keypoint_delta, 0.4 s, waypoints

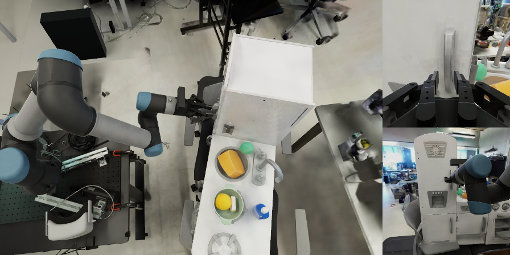R 76 894 481, 95 31 1, 1 0 -100, 26. Camera 1133, 0 91 41, 100 0 0

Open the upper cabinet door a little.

R510504499500499500500499500
